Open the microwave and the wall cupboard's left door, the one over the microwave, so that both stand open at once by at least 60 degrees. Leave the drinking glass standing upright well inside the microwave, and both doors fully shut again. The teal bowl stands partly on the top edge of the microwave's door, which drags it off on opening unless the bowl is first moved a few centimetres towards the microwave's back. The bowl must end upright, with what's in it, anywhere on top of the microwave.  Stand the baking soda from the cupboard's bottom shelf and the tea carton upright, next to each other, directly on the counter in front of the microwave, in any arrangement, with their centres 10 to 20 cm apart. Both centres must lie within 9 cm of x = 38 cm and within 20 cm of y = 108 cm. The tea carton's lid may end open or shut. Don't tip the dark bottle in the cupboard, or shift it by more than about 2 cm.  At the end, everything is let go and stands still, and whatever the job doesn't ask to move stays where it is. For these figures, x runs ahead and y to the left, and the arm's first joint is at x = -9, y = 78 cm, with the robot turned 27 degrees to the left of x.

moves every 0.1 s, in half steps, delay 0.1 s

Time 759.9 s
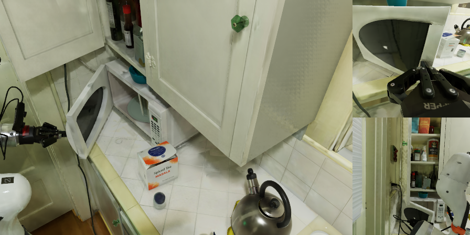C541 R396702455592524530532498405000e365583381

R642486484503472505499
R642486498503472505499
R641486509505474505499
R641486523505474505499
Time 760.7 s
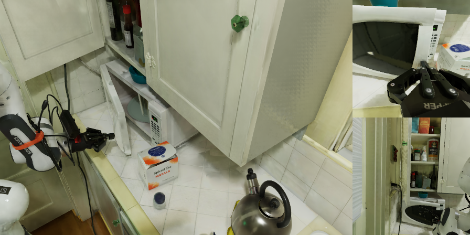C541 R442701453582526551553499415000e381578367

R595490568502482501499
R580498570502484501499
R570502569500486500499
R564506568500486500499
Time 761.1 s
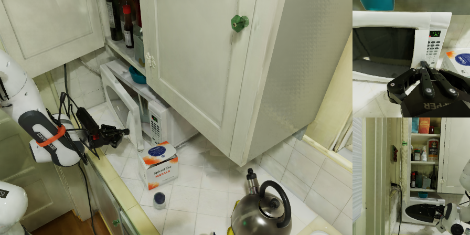C541 R455699457578526557559500419000e385578367

R562506567500486500499
R548504557501490498499
R540502551501492498499
R529500544501494498499
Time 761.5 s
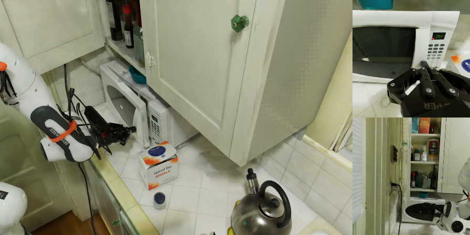C541 R461700461576526559562500421000e387579371

R522500539501494498499
R519498536501494498499
R515498535501494498499
R514498531
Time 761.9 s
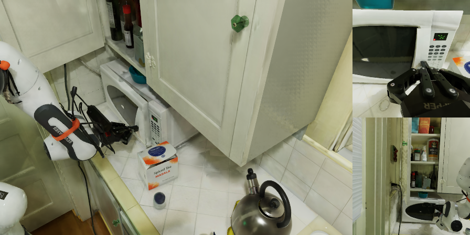C541 R463700463576526560562500422000e387580373

R509500521
R501502511
hold
R494500498
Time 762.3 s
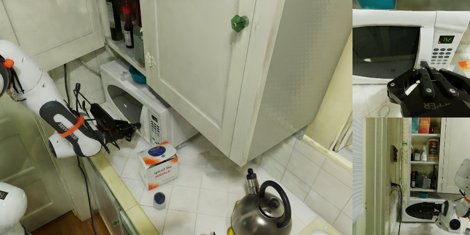C541 R465700466575525561564500423000e388581376

R495496496
R495496496
R495496496
R495496496
R495496496
R495496496
R495496496
R495496496
R497496495
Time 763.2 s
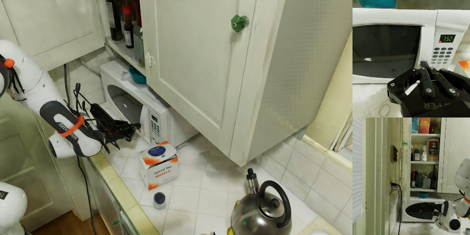C541 R464701466575526562564500423000e388581376

R499494496
R501496496
R501496498
hold
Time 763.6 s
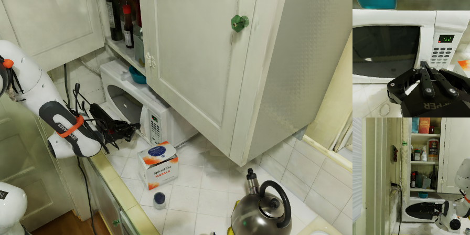C541 R464700466575526562564500423000e388581376

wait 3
R487480496
R474458490
R452418486498500499514
R436386482498502501505
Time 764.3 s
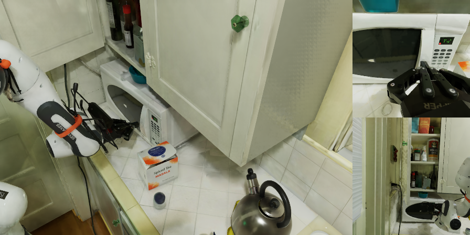C541 R462698466574525562564500423002e387580372

R441364496498502501519
R449356513498500501512
R463364527498500501532
R475376539498500501523
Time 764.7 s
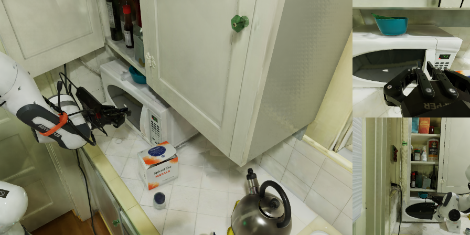C541 R454680468574526562564501423022e384576354

R482388549495500503533
R486394558493500502523
R490394566493498502540
R494394573493498502530
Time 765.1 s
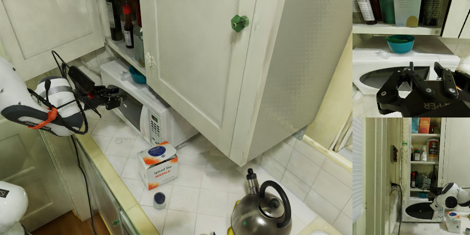C541 R451662473573527562565501424058e383576343

R522396583495494503522
R548402595496490501512
R566424591496490501500
R576452584494492500500
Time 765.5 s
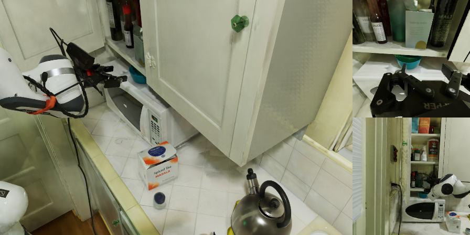C541 R453644482571527565568502426084e383576343

R556484566491494502500
R535504552492496500500
R518512538494498500500
R510512530
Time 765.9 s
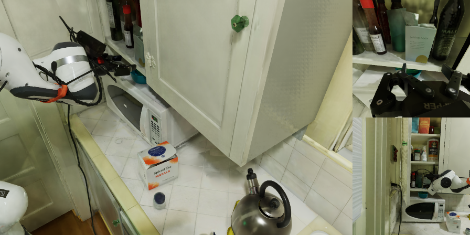C541 R460639488569528567569501428084e384576348

R508510523
R509508521
R507506519
R507506512
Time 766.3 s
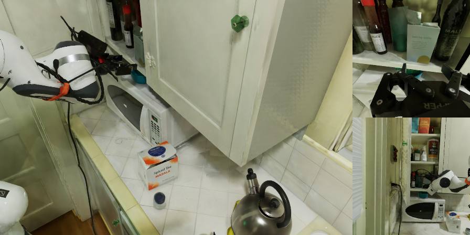C541 R460640491569528567570501428084e385576351

R507504506
R504502501
hold
R497498497
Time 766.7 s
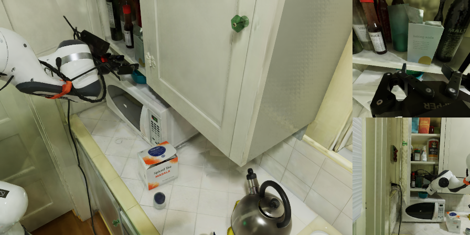C541 R461641492569529567570500428084e385576353

R497498497
R497498497
R499498496
R499498496
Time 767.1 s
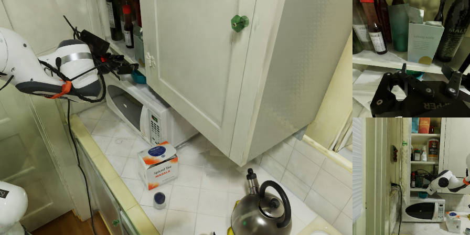C541 R461641492569529567570500428084e385576353

R499498496
R499498496
R497498495
R497498495
R497498495
R497500495
R497502497
R499504498
R499504498
hold
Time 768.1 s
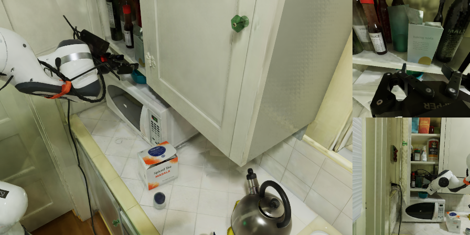C541 R461640492569529567570500428084e385576353

hold
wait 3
R506500510500504500500
R512500518500506500500
R517500528501506498500
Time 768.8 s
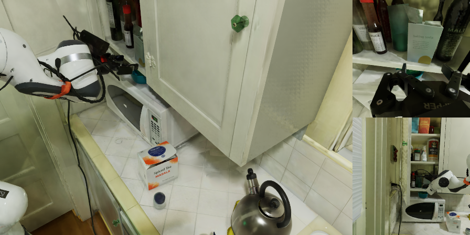C541 R461641492569530566569500428084e385576353

R525500536501506498500
R531500544499506496500
R534500549499506496500
R537502552
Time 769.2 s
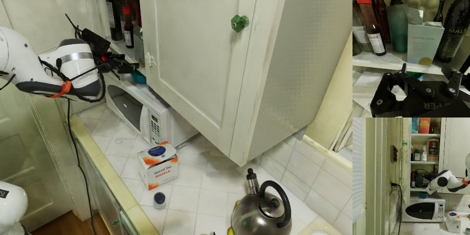C541 R462640494569530565568501427084e385576355

R539502553
R540502551
R540504551
R537504552
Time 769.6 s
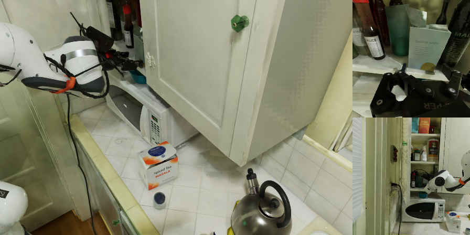C541 R466640498571529564567500426084e386577360

R535504552
R527506545
R519506536
R515508529
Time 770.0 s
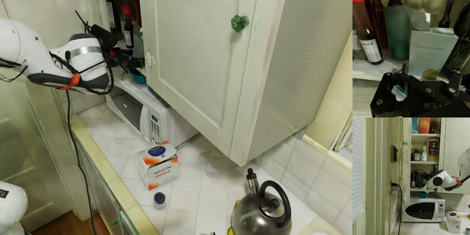C541 R469640502572528563566499425084e386578365

R512506524
R511506522
R509506519
R508506517
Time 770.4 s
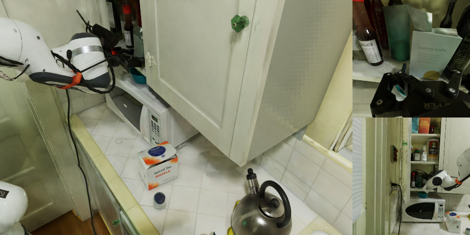C541 R470640503572529564567499425084e387578367

R504506516
R501504511
R498502506
R498500501
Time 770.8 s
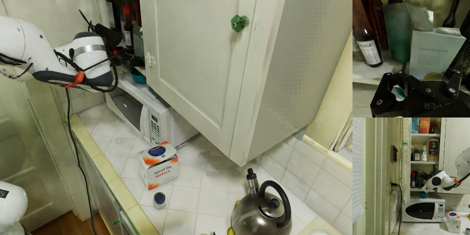C541 R471641505572529564567499426084e387579369

R496500499
R497500497
R497500497
R497500497
R497500497
R497500497
R497500497
R497500497
R497500497
R497500497
R497500497
R497500497
R497500497
R497500497
R497500497500498500460
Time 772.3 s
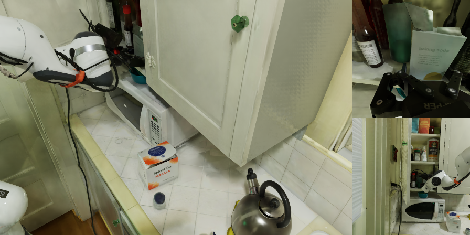C541 R471641505571529564567499426084e387579370

R497498497500498500460
R497498497500498500460
R501498498500500500460
R501498498500500500460
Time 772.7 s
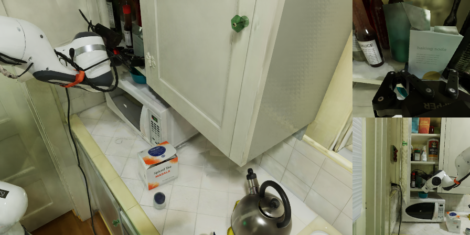C541 R470641505571529564567500426075e387579369

R501498498500500500460
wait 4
R493482494
R487466488
R462464473
R442464457
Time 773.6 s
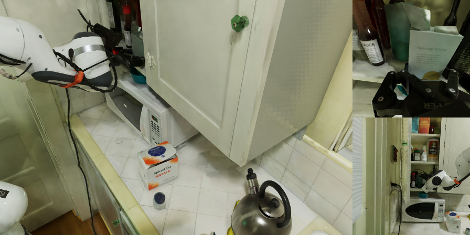C541 R469641504570530565568500426075e387578367

R421470440501508496490
R413474426502514494490
R405480415500526494490
R401486408499534496490
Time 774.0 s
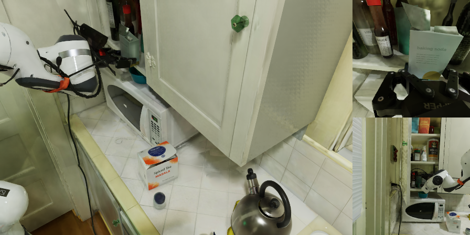C541 R457639499570531564567502426075e385577357

R417488412499534496490
R433488421497532495490
R469484441497524495490
R494480461497516495490
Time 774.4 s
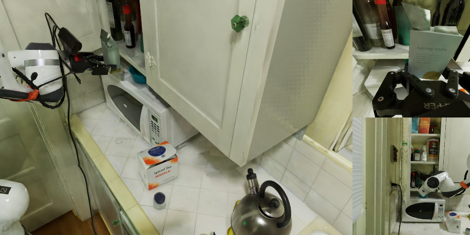C541 R441641489578531555557502418075e382576346

R511478476497512495490
R517478484497510495490
R517478490497510495490
R515478492497508495490
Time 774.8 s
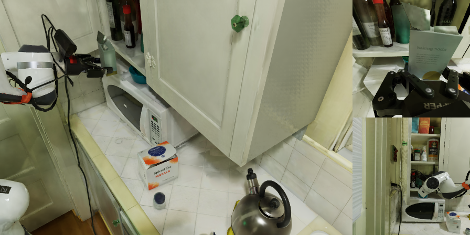C541 R440641486579531552555502416075e381576344

R511478497499506496490
R506482502
R503486505
R503492505
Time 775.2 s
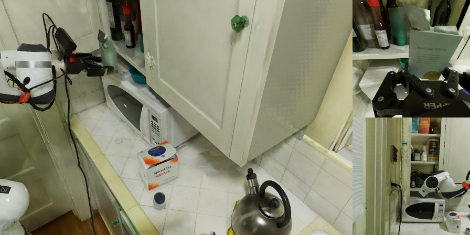C541 R442639484581530550552500415075e381576343

R503498505
R501502504
R501504502
R501504502
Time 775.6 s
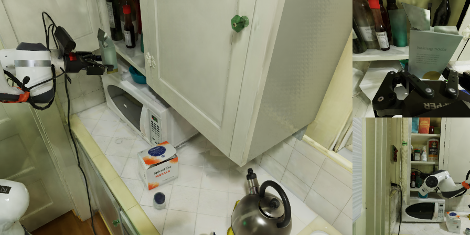C541 R442638485582529550552500415075e381576343

R496528499
R491552495
R479598486
R469634479
R465666476
R463682477
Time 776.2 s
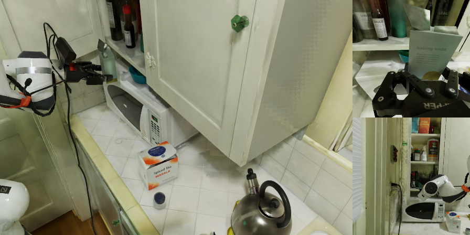C541 R439651483582530549551499414075e381576348

R471688484
R478690490
R488692499
R493694504
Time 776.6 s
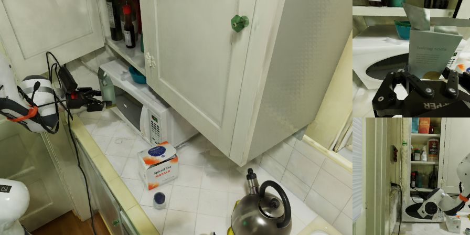C541 R435678479582531548551498414075e380577362

R496696507
R497696512504498499490
R498682516504496499490
R499670518507496498490
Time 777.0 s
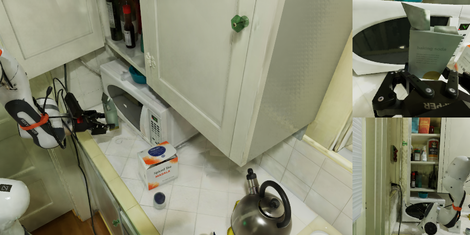C541 R435706478582531548551498414075e378584385

R499634518507496498490
R500604515506496500490
R501572513506496500490
R502550509506496500490
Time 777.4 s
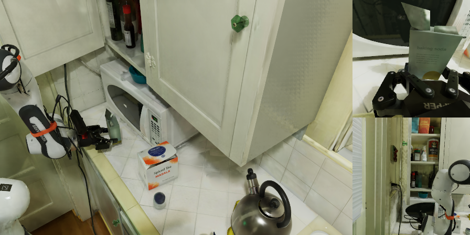C541 R434727479582530548551498414075e376596403

R502526507506496500490
R499514502504496499490
R498506499
R497506495
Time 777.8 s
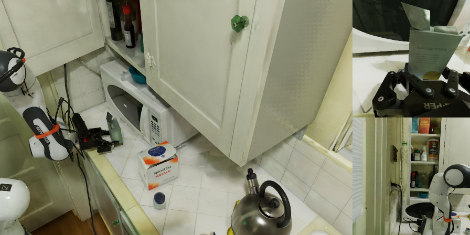C541 R435731480583529548551498414075e376600407

R497506495504496501514
R497506495504496501510
R498506493504498501510
R498508491501498502505
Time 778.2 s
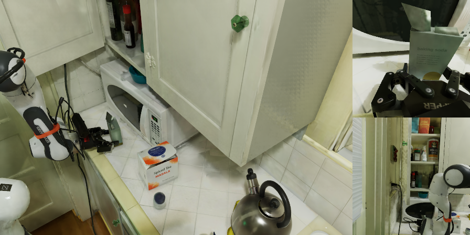C541 R435730481582529549552499414082e376600407

R499508487
R501508488
R502506492
R501504496
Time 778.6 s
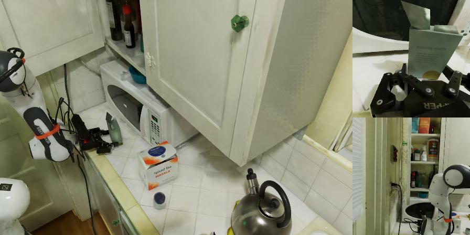C541 R435731480582529550552500415084e375600408

hold
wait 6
R479494488
R459486476
R434476461
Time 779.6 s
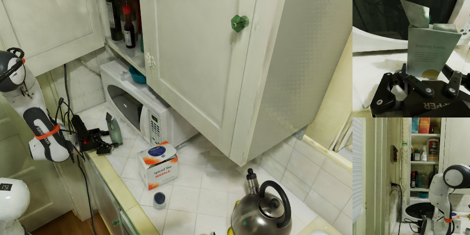C541 R434732480581529550553500415084e375600407

R417462448
R397432444502506499500
R387404443504510495500
R375374450502512492474
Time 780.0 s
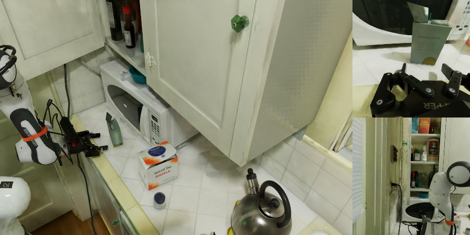C541 R421730475581531550553501415084e370596403

R369354457501514490474
R367342465499514489463
R368340467498514491473
R370344474498514491470
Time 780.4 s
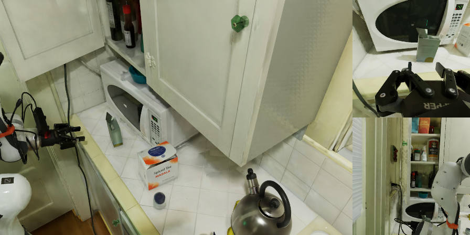C541 R399713471584529547548502412056e364588390

R372348481498516491480
R370352497496516491480
R368358511496516493490
R367366521494516492482
